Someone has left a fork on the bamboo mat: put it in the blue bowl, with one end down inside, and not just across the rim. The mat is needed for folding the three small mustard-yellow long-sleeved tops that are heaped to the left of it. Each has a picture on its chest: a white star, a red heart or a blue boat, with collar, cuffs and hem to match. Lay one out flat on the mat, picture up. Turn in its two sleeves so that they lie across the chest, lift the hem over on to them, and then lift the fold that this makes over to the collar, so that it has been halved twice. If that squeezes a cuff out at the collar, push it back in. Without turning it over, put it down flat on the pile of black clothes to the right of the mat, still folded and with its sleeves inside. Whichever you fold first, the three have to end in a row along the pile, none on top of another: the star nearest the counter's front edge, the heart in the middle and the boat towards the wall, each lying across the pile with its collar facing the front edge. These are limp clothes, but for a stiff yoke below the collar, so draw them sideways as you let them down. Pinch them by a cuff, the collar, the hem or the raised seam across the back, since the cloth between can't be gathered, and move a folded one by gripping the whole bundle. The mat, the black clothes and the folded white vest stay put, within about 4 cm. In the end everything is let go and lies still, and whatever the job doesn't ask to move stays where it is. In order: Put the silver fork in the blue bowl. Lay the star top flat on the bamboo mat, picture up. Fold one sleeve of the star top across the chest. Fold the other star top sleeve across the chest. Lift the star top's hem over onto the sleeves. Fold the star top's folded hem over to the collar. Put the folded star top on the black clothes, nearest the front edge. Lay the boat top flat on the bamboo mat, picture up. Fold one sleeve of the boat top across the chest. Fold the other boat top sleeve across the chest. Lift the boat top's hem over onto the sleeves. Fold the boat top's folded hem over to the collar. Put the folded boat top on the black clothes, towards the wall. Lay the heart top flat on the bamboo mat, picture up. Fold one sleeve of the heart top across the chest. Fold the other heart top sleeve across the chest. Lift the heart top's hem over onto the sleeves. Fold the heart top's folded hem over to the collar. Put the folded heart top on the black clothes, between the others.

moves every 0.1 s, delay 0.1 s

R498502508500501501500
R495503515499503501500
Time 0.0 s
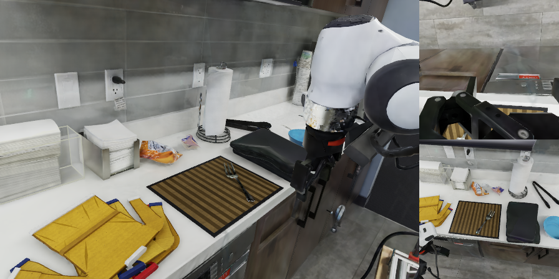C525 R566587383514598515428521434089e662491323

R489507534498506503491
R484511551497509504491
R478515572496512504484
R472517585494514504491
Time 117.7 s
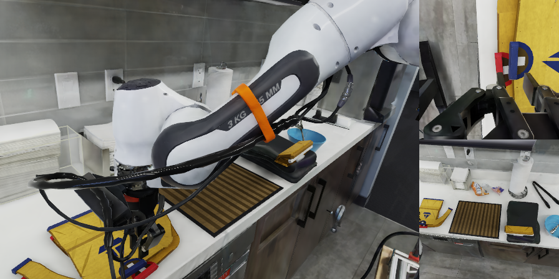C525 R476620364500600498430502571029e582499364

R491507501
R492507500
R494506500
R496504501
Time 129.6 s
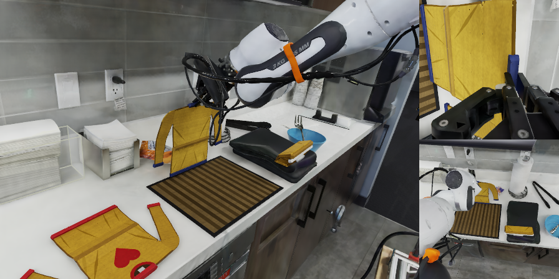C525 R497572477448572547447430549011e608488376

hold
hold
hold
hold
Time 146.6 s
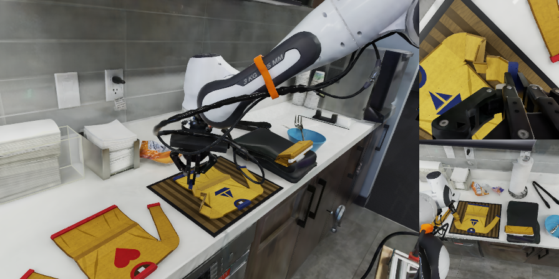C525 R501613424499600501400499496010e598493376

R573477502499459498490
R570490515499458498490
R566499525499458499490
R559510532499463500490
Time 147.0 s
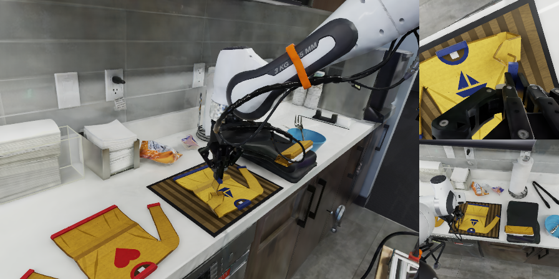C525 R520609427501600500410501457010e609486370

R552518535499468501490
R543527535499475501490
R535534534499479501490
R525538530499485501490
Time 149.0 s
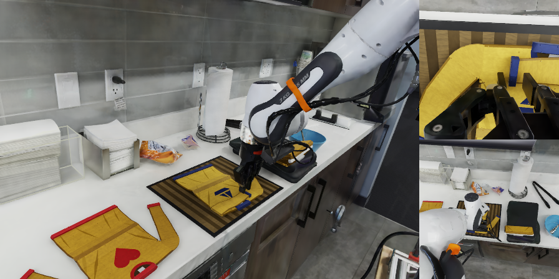C525 R542631447500600499434500425027e607491382

R501489500
R501479500
R501471505501497500500
R502466508501494501500
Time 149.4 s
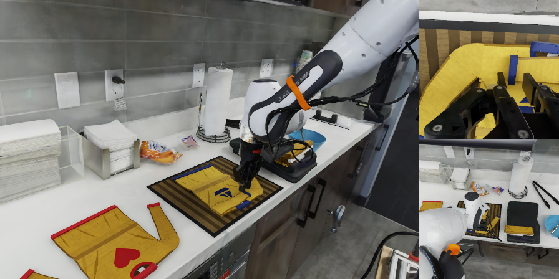C525 R542629447501600499434500425027e608491382

R504472522501483501500
R505481534500472501500
R505492551500460501500
R503500563499452500500
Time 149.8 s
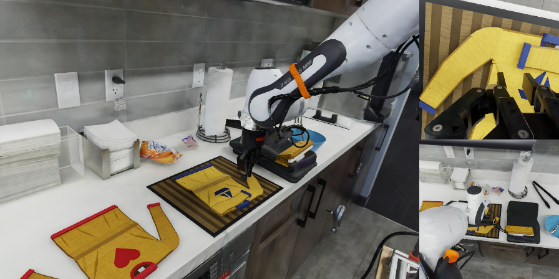C525 R543622454501600500450500413027e610490382

R501507572499447500500
R498511577499444500500
R495512573499447500495
R494511568499450501495
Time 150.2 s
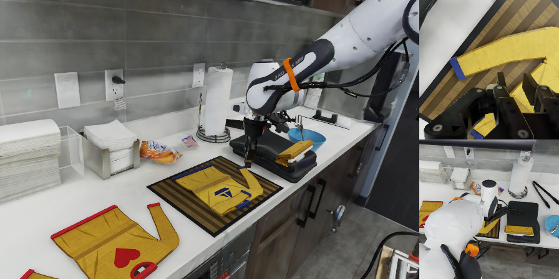C525 R546621474501600500501500400027e609495392

R492509553499461501500
R491506540500471501500
R490504523500483501500
R490501511500490500500
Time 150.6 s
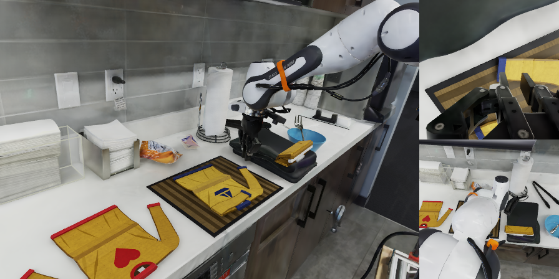C525 R547624489501600500538499408022e608503403

R491500504500495500500
R493499501
R494499500
R495499500
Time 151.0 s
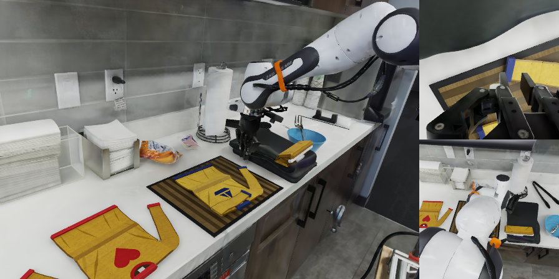C525 R545624491501600499543499410022e608505405

R496499500
R497500500
hold
hold
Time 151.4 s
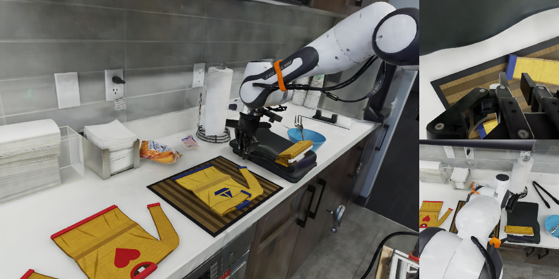C525 R544624491501600499544499410022e608505405

hold
hold
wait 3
R502507501500506500500
R502513501500511500500
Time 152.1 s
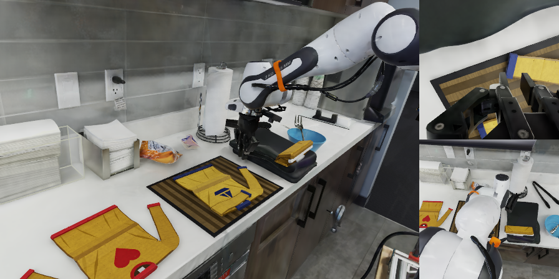C525 R544624491501600499544499410022e607506405

R502519501500515500500
R500523501501516501500
R497522501501512502500
R496521501501508502500
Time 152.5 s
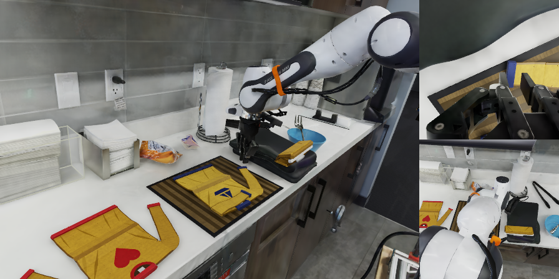C525 R546629491502600499535498406022e606507406

R496518500501506502500
R496517501501505502500
R496511501502504502500
R497506501502503502500
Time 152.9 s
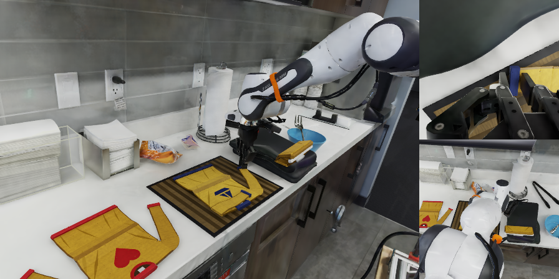C525 R546634491502600498532498405022e605509408

R497504501502503502500
R497504501502503502500
R497504501502503502500
R497504501502503502500
R498504500501503501478
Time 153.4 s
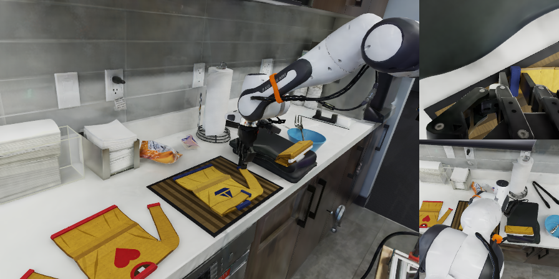C525 R545635491501600499531499405023e605510408

R499504499501502501478
R499504498500501500481
R500505498500501500490
R500504498500501500490
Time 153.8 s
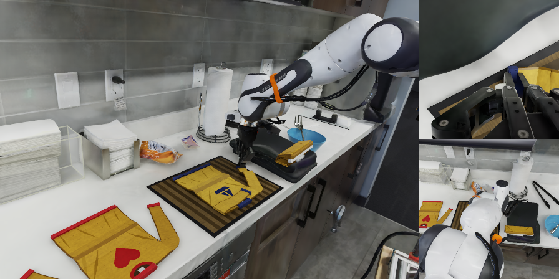C525 R545634492501600500530500404011e605510408

R500504498500500500490
R500504497
R500504497
R500504497
R500504497
R500504497
R500504497
R500504497
R500504497
R500504497
R500504497
R500504497
R500504497
R500504497
R501504497
R501504497
R501504497
R500504497
R503495492500503500490
R506486487500506500490
R511468477500511500490
R517450467499515500490
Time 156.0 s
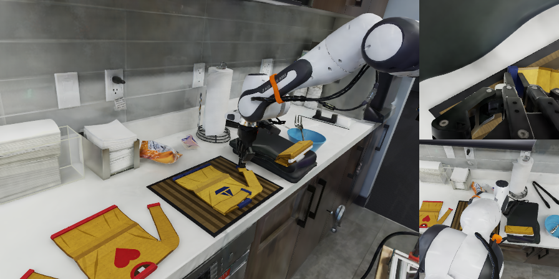C525 R545634491501600500526500404011e606508407

R521438455499521500490
R524431444499526500490
R527434433498531500490
R529440425498534499490
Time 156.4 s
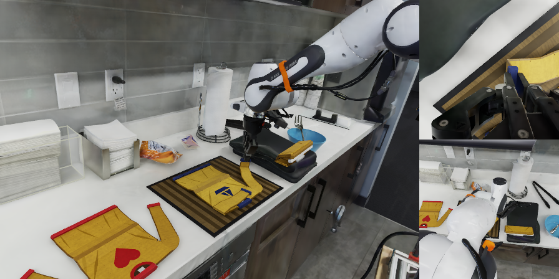C525 R547621484500600501506502400011e609499397

R523452421498536499490
R517461420498537499490
R501477421498538500490
R488489423498538500490
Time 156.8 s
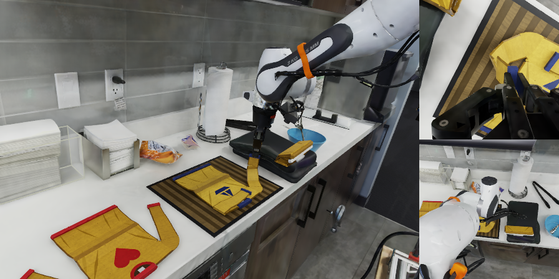C525 R550609466500600501470501405011e614488381

R476503429498537500490
R467513435499536501490
R464526445499529501490
R463535454499522501490
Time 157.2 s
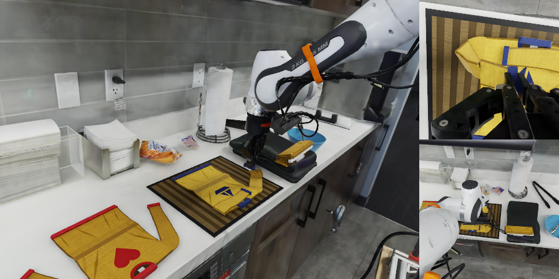C525 R542611447501600501438501422011e615485373

R467541465499515500490
R470545474499511499490
R478542483499507499490
R483537488499504499490
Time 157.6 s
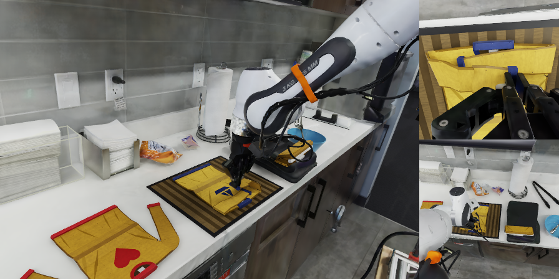C525 R532622435499600500426499433011e609488375

R490523495
R494510500
R497500502500500499517
R498495503500499499517
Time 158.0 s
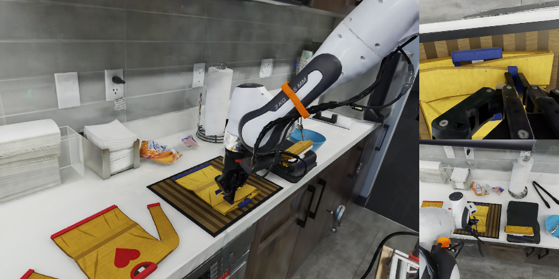C525 R529631432499600499424499435011e605491380

R499495502500499499517
R500495502500499498515
R501496501500499498506
R502497499
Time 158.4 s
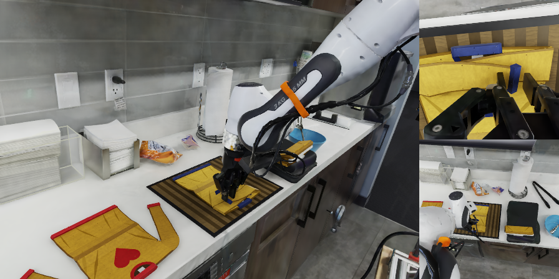C525 R528630433499600500424499434028e604491380

R502498499
R502499499
R502499500
hold
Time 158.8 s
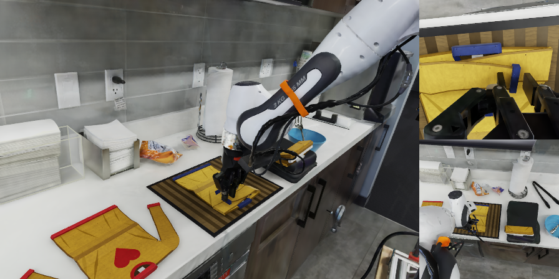C525 R528630433500600499425500434028e604491380

hold
hold
R500489500
R500478499
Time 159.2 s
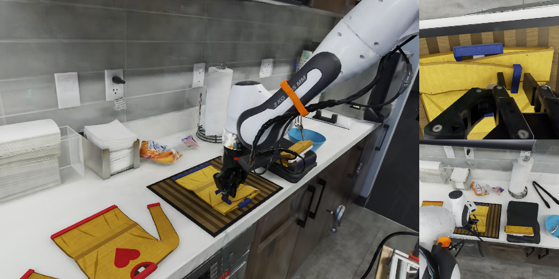C525 R528630433501600499425500434028e605491380

R498471503500503500500
R496467506500506501500
R488475517500520501500
R481485526500532501500
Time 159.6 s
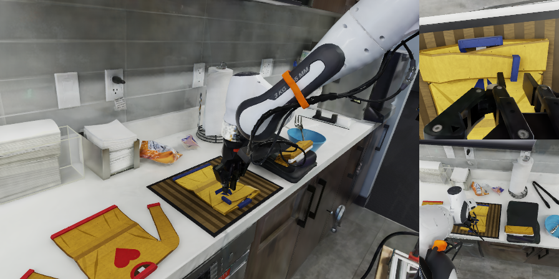C525 R527623435501600500422501437028e606490379

R472496538499545501500
R465505547499552501500
R459512553498556501500
R455516556498557501500
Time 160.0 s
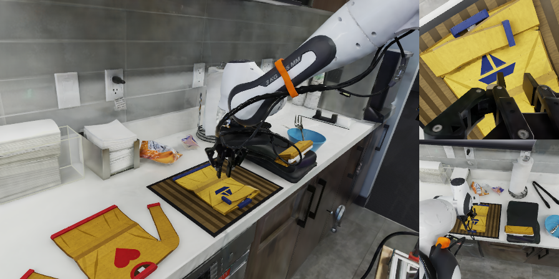C525 R522618446500600501403501477028e604492382

R453517557498558501495
R452516557498558501495
R453514551498554501500
R455513547498549501500
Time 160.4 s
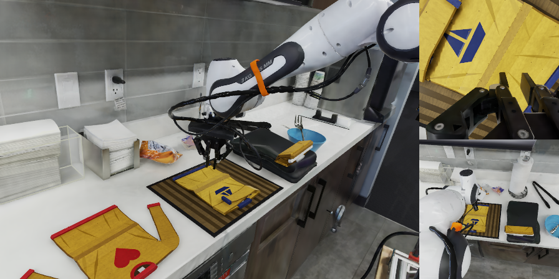C525 R513621463500600501406500535023e594502391

R462511535499537501500
R469510525499527501500
R477508513499515501500
R483506505498508501500
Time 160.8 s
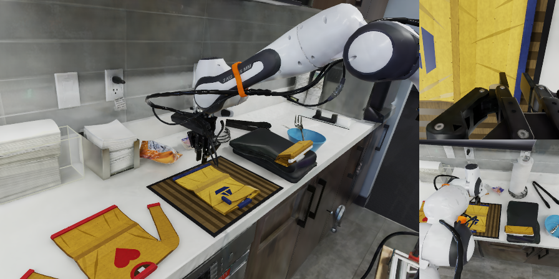C525 R506623473501600501426500567023e587512396

R487504501498504501500
R489502499
R490502498
R491503497
